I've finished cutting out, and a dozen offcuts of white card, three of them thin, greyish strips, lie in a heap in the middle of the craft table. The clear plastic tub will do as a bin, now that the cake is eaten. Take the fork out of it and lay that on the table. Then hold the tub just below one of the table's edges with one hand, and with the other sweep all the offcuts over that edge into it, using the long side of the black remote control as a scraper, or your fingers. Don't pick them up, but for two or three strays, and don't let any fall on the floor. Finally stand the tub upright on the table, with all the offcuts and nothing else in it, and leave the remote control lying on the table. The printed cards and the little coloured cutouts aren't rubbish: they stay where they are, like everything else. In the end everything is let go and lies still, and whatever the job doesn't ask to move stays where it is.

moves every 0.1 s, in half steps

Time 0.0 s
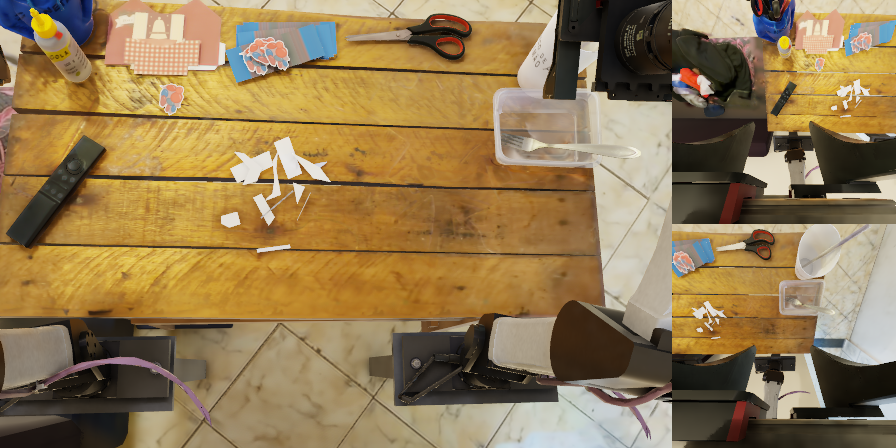C576 R580640319500591542600500500087 L424637317497588547600502502087

R506514501497488498460 L499528495495508501477
R514528504493478496460 L499556490492516502477
R518540506490468494460 L498572487489524503488
R518542509491464495478 L499570483492530502500
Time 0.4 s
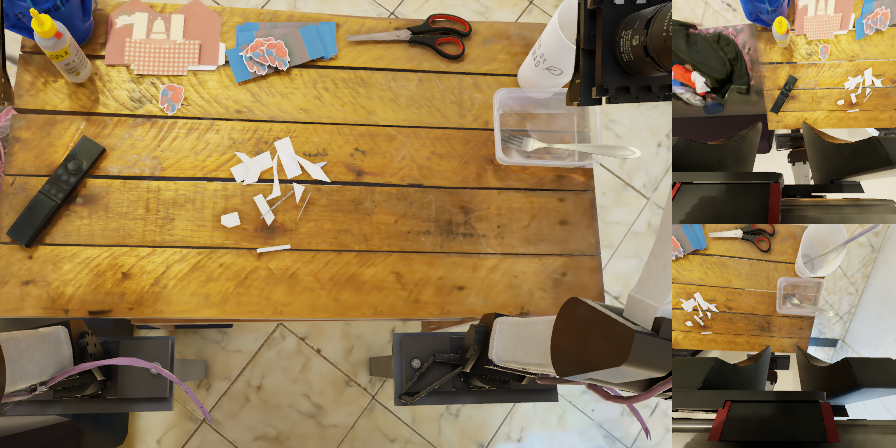C576 R582644320499593538600497509034 L424649316499592539600502496065

R515540509492464498486 L498560485496530502500
R514538508492464498500 L499562486496532502500
R515538509492462498500 L499564486496532502500
R515538509492462498500 L499564486495532501500
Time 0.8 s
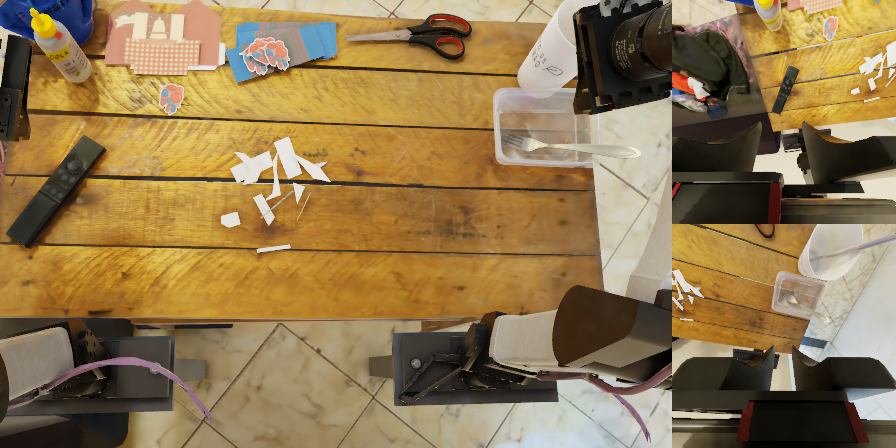C576 R584650320497595532597495523027 L423661313503595533599502484065

R515538509492462498500 L499566486495532501500
R515540509492462498500 L500568488495534501500
R514538508494462499500 L500566488495532501500
R515540509494462499500 L497566489495532501500
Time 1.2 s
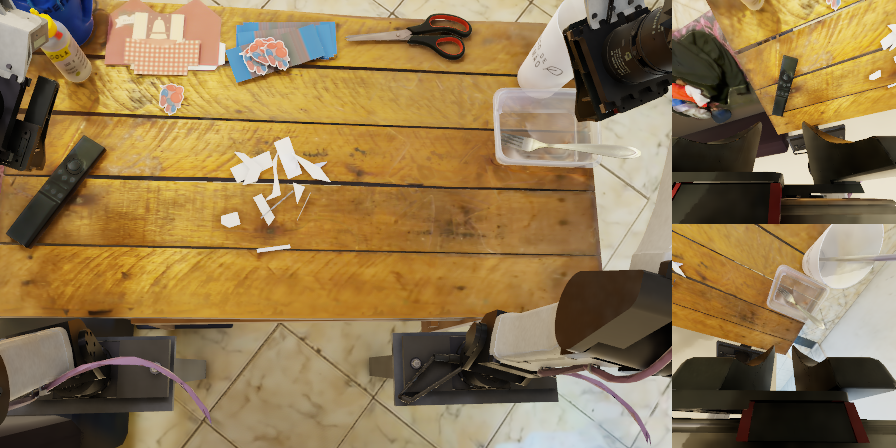C576 R588657321494597526591494542027 L423676309507597523595501468065

R515540509494462499500 L496570491495532501500
R515540509492464498500 L496570491493532500500
R518546509490460497500 L498574492490532501500
R522552511490454497500 L498576492490530501500
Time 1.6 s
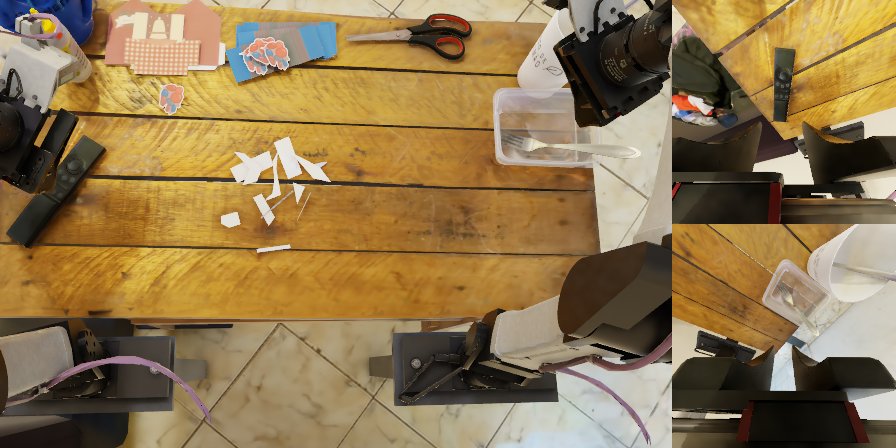C576 R590663322493598519582495557027 L422688307509598517589500455065

R527556509487450495500 L499550495494522499500
R528558507487448495500 L499522497498516499500
R530558508488448493500 L499502506503510499500
R533558508486448492500 L499500509504506500500
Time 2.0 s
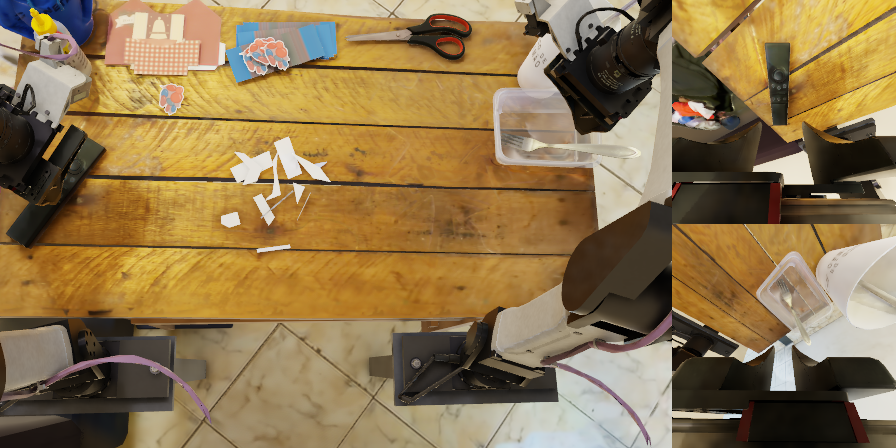C576 R594672324492599510565498576027 L422693305510599512586498449065

R533558508486448492500 L499500509
R534558506486448492500 L500500507
R527540502490462494500
R524534503491466495500
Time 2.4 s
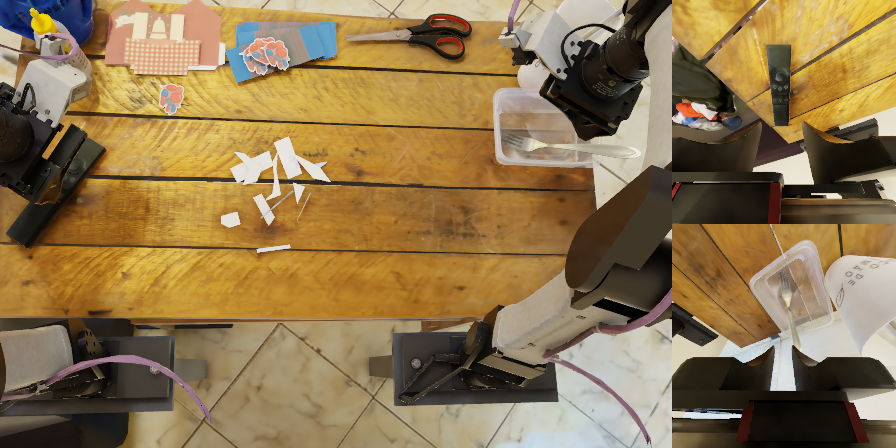C576 R598680325494600502547501588027 L422693306509599513586499448065

R521532503493470496500
R521534501490470497500
R517532499490476497500
R516526500493478496500
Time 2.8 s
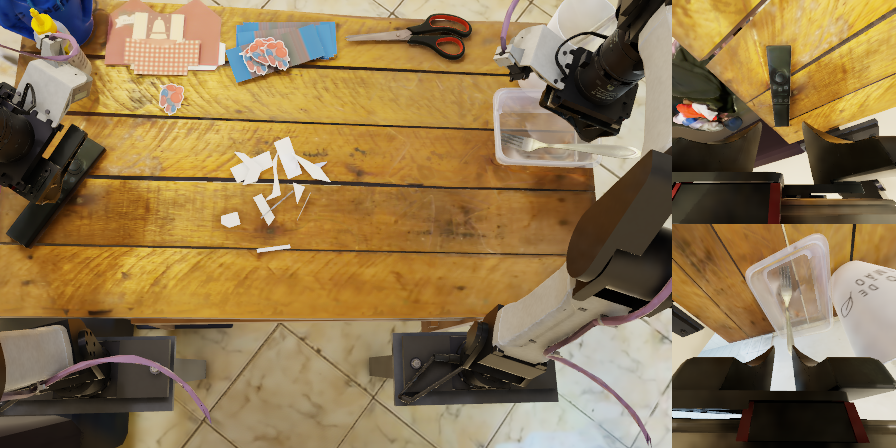C576 R600684326497600498535503594027 L422693306510599514585499448065

R514524499495482497500
R514524499494482499500
R513524498494484499500
R513524498494484499500
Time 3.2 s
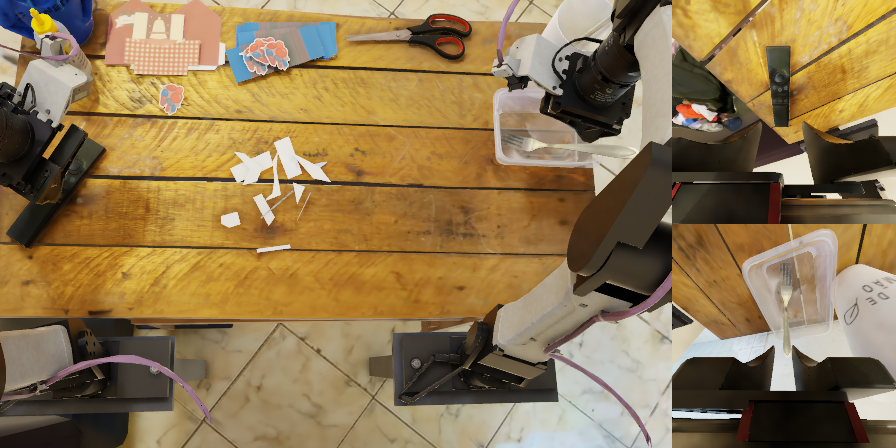C576 R601686326498600496528504596027 L422693306510599514585499448065

R511520497494488499500
R509516496496492500500
R507512497497494501500
R505510496
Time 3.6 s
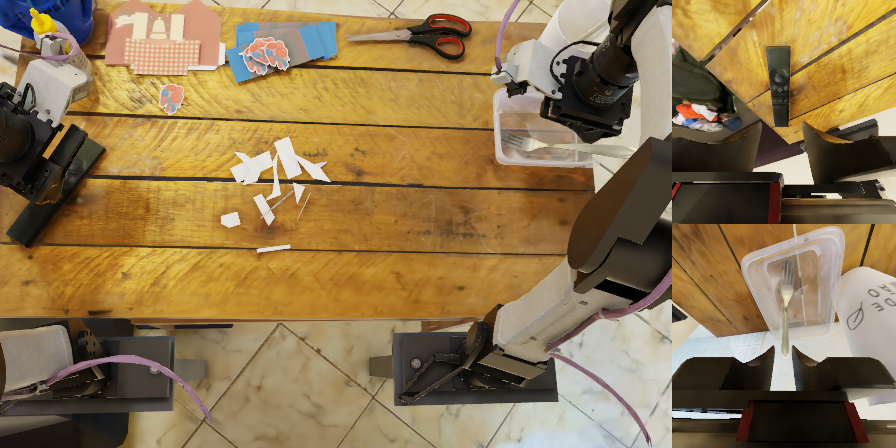C576 R602687326499600495524505597027 L422693306510599514585499448065

R505508496
R505508496
R504506498
R501506498
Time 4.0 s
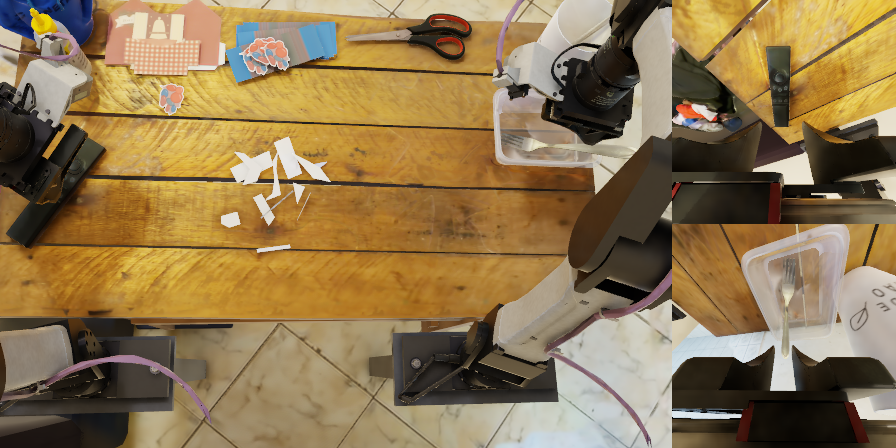C576 R603688326499600494523506597027 L422693306510599514585499448065

hold
hold
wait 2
R502520501 L499518502
R502540501 L499538502
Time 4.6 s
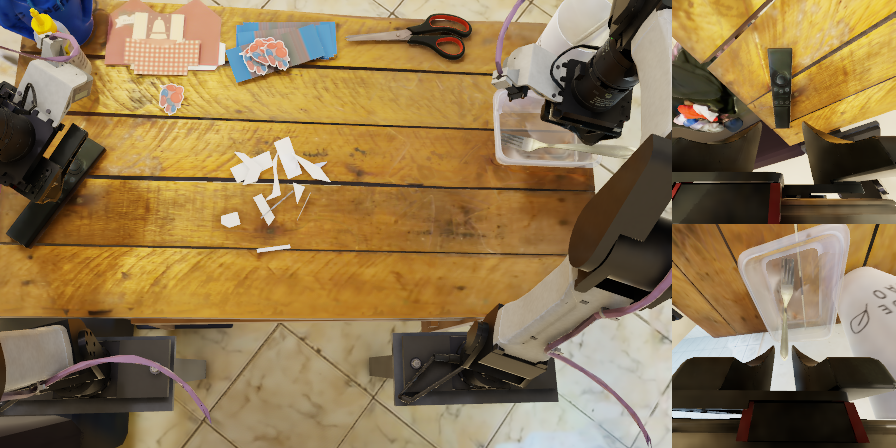C576 R603690327499600495523505597027 L422694307510598516585500448065

R501552498497502501500 L501552498
R500548496 L500554496
R500538496 L500550496492502498500
R500528496 L501540494492502498500
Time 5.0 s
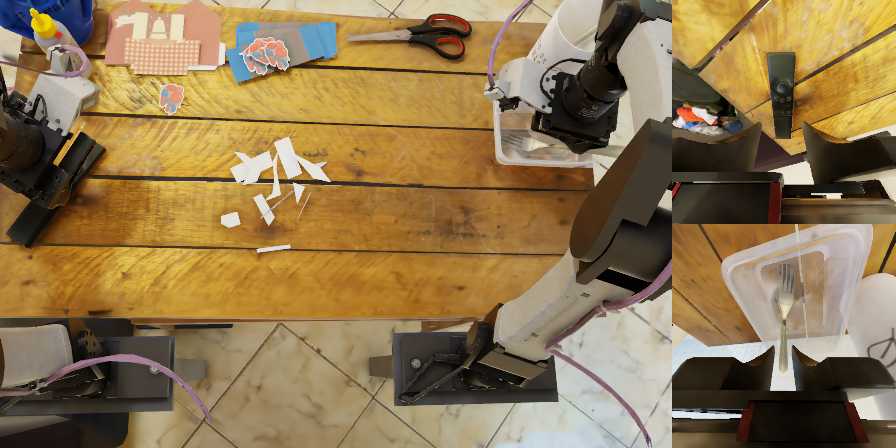C576 R603699326499600494523506597027 L422702307509598516585500448065

R501522498 L502534497494502499500
R500518500499502502500 L502528497
R501518498 L500528496
R500518500 L500528496494500499500
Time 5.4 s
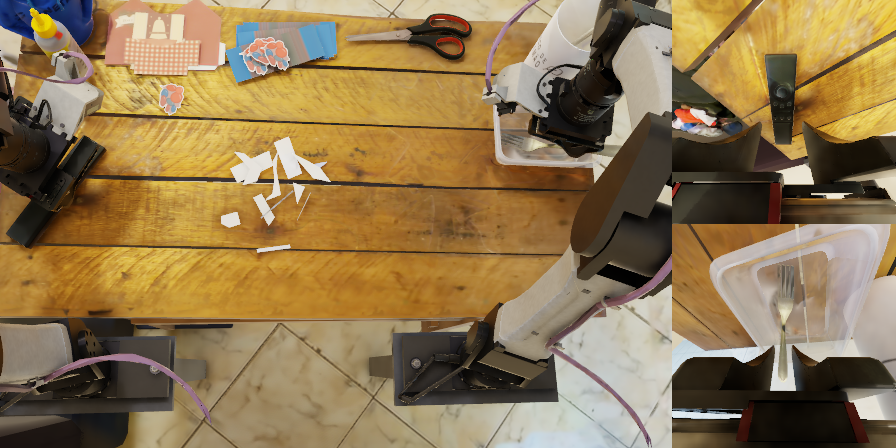C576 R604702326499600494524507597027 L422705308509598516585501448065

R498518499 L502528497
R498516499 L503528495494502499500
R497512498 L501524494494502499500
R498506499 L501518494
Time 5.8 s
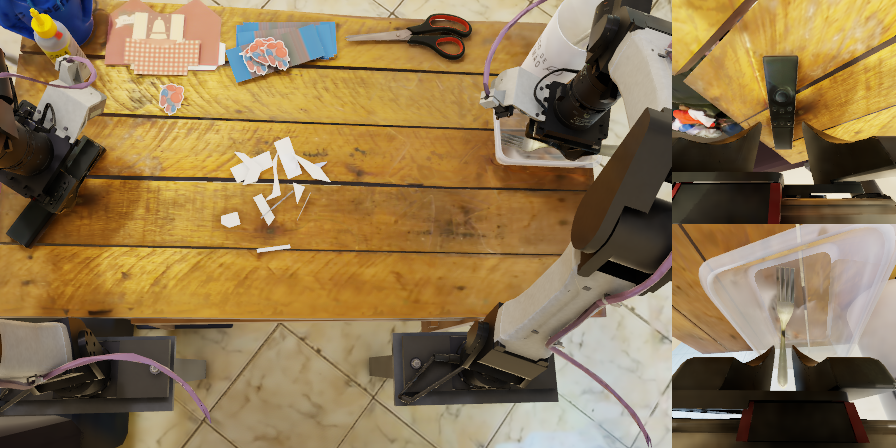C576 R604704326499600493524507597027 L422708308509598516585500448065

L500512496
L500510496
L499510497
L501510498
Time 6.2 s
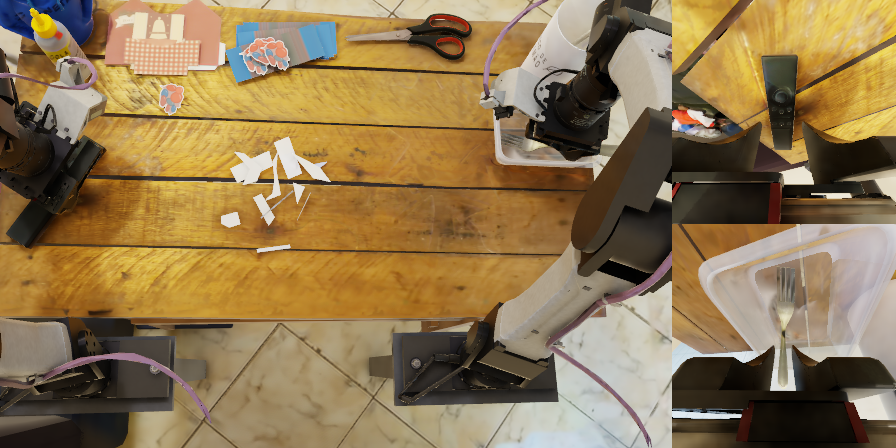C576 R604705326499600493524507597027 L422708307510598515585499448065

L501508498
hold
hold
hold
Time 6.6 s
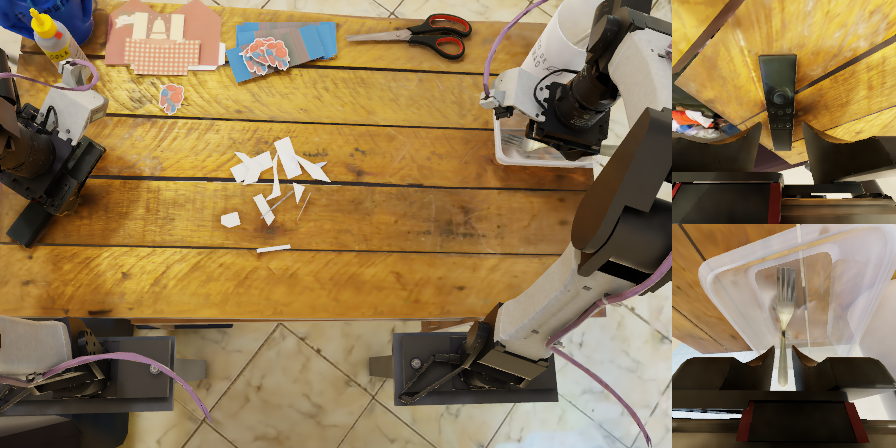C576 R604705326499600493524507597027 L422709307510599514585499447065

R497500501500502500473 L499500502500500500460
R497500501502502501473 L499498502501500498460
R497500501502502501489 L499498502501500498460
R497500501500502500490 L502498501500500500464
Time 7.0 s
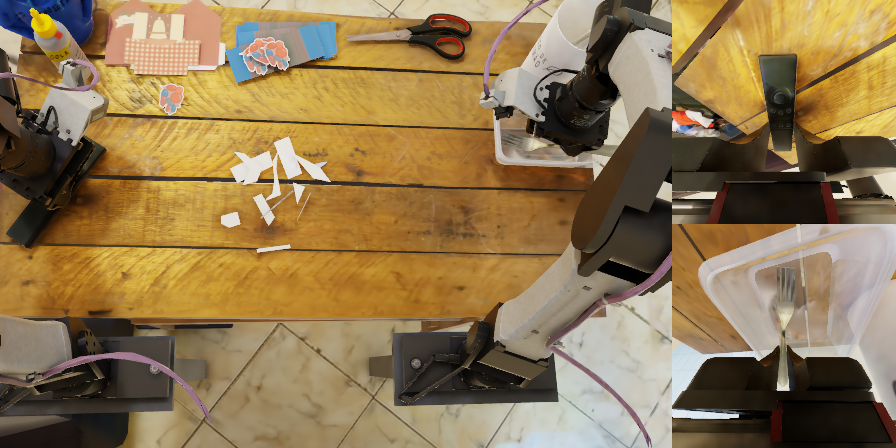C576 R604705326499600493524507597011 L422709307510599513585499447037

R497500501500502500490 L501498503500500500463
L501498503501500498463
L499498502
hold
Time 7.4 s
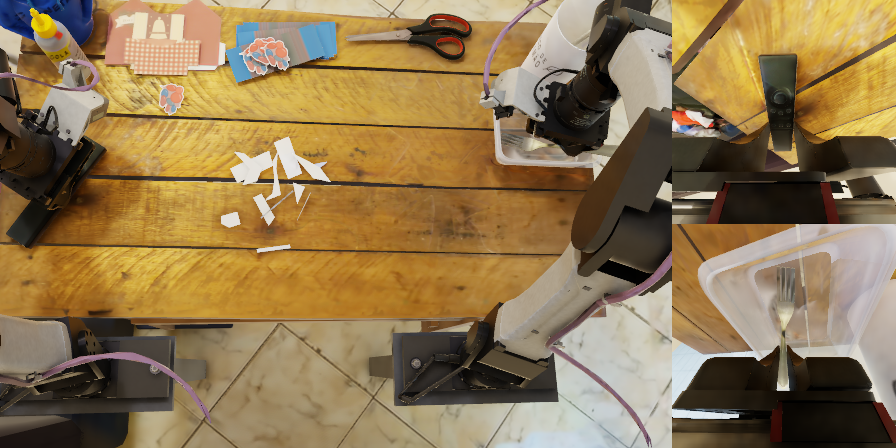C576 R604705326499600493524507597011 L422709307510599513585499447037

hold
hold
R500484500 L503478502500498500490
R500468500 L506456501
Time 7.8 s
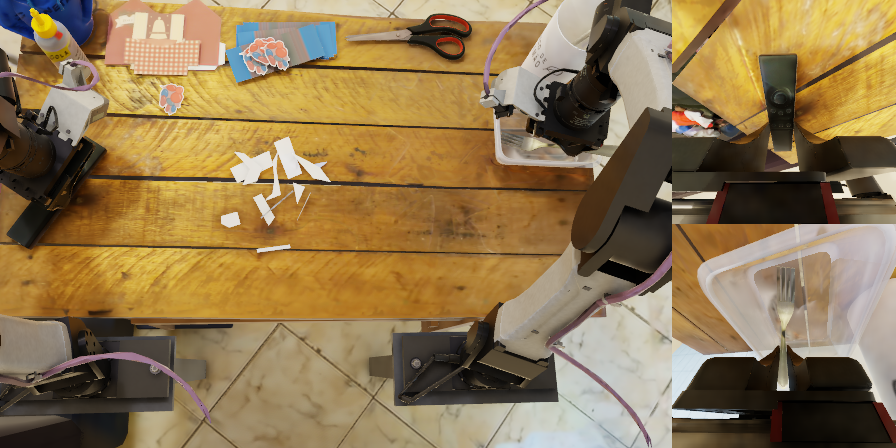C576 R603705325498600492525508597011 L423709306511599512585497447037

R501452503 L533456511503486502490
R503436514505498499490 L556460519510476506490
R508432521511498497490 L567468517509470508490
R508428521512498496490 L568476510505460508490
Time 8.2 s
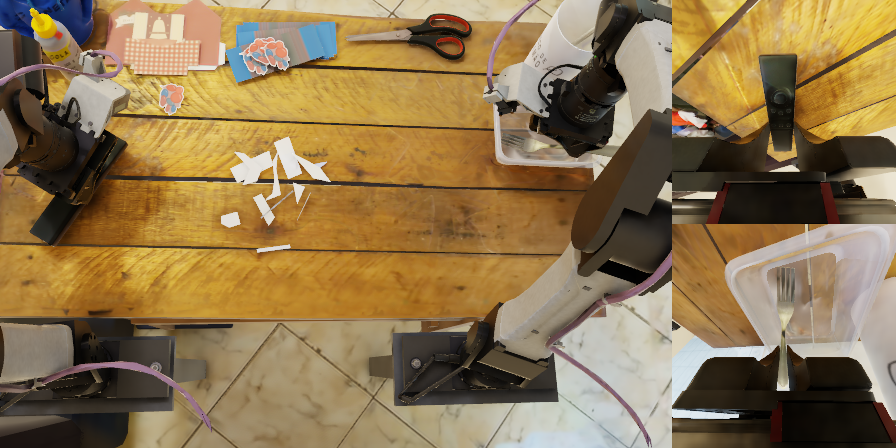C576 R603700324496599489525512596011 L433705307512599513587496451037

R508424518512498496490 L569486506504454509490
R508420518513498494490 L568488508504452509490
R504420512516498496490 L569490509506450510490
R500420504517500499490 L571490510506448510490
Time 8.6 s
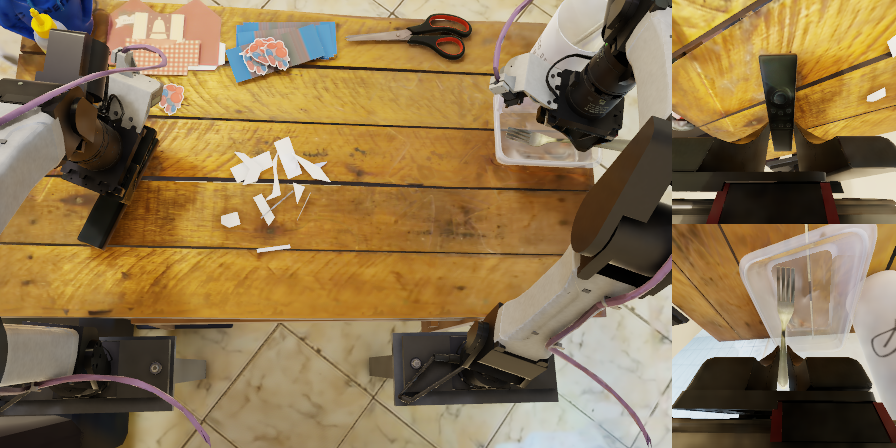C576 R602694324496599488525512596011 L446705307508599512594496465037

R497422498516500500490 L571490514507450511490
R493436491518500501490 L570492519507448511490
R491450480519500504490 L573492522507448511490
R487462471516500507490 L567492521507450511490
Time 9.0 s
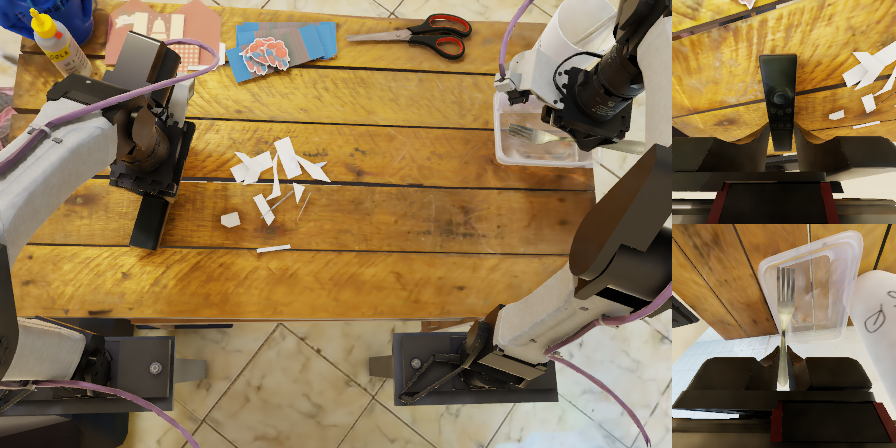C576 R600688321493599493526509596011 L460705307503599513598499482037

R481476458514500511490 L557500518508456510490
R475484452515500514490 L547508514508462510490
R468488448517498515490 L529512510508472510490
R467486450517498515490 L517510515509480508490
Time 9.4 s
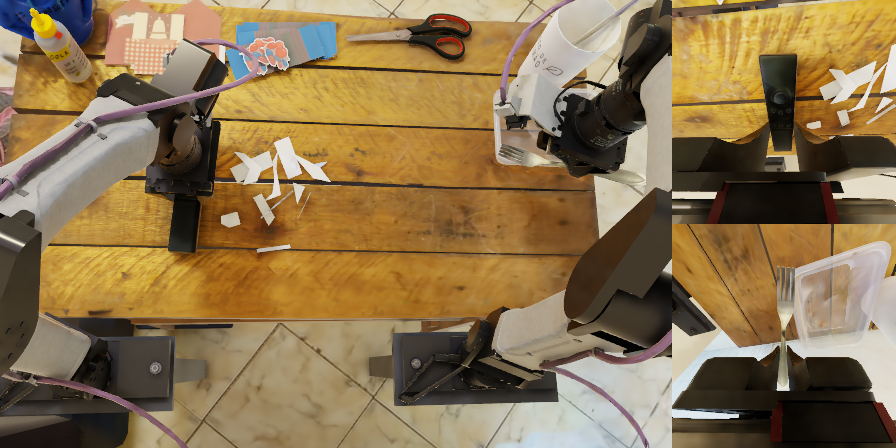C576 R596688312485599496528508596011 L468707307500599512600501495037

R467488450517498515490 L507508516511484509490
R469490451518498517490 L504512512509488508490
R469494451518498517490 L517508503508492510490
R467496454519496516490 L528506496507494509490
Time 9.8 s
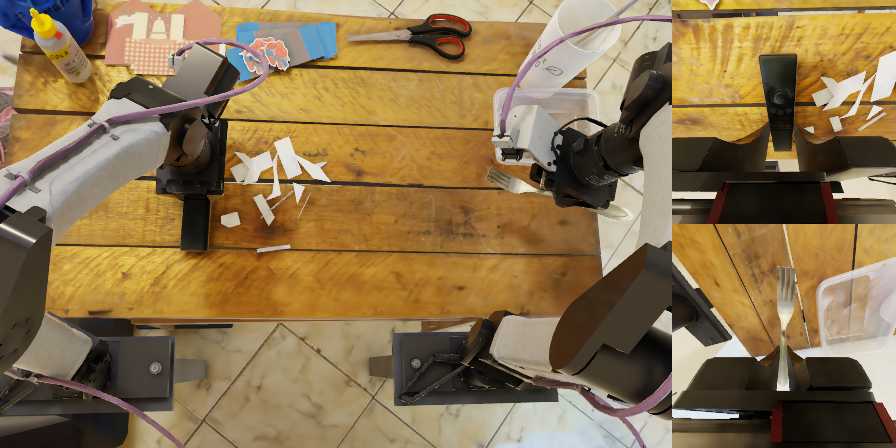C576 R591689303476597500530507595011 L471708308500599514600501498037

R469504458517496515490 L538502490507494509490
R470512464518496513490 L543500491507492509490
R479526476515496509490 L548498494508492507490
R486534485512494507490 L547496495508490507490
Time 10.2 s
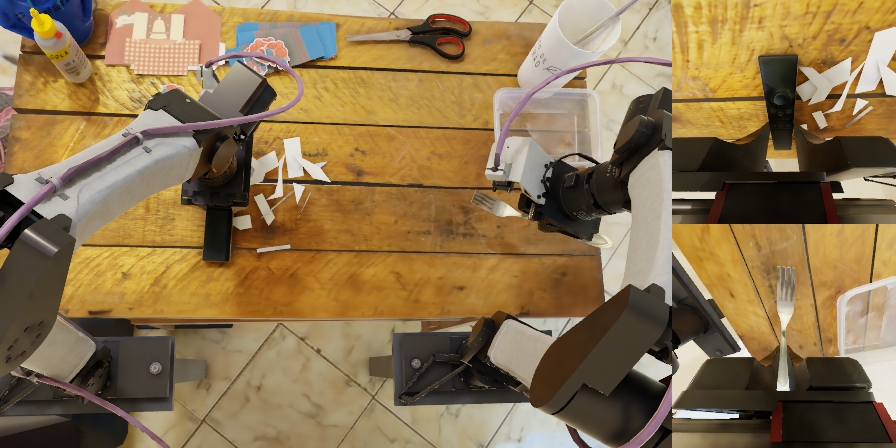C576 R586693295469595505531505595011 L479709304499599514600501497037

R492540493510494503490 L547496495508490507490
R497544498508494502490 L547496495508490507490
R497540501507496500490 L547496495508490507490
R498536499 L544496496508490507490
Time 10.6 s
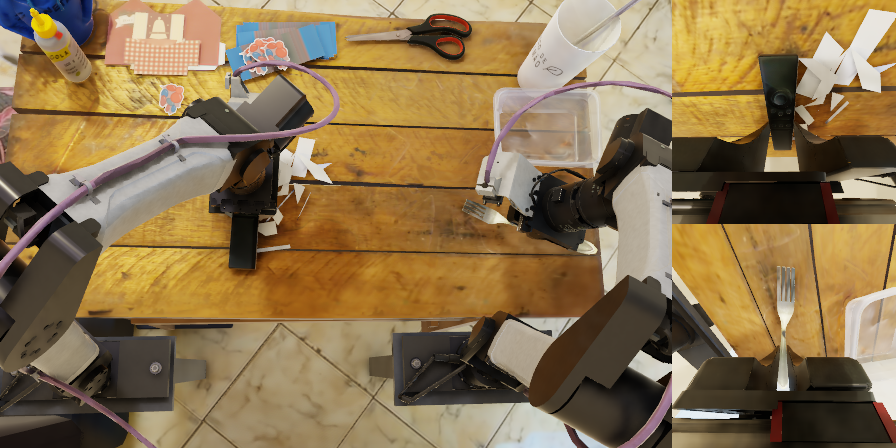C576 R585702295468594509530501595011 L489709302499599513600501497037

R499528497 L535498500508490507490
R499520497 L527498502508490507490
R500512500 L510480506509492508490
R502510501 L502466508509494508490
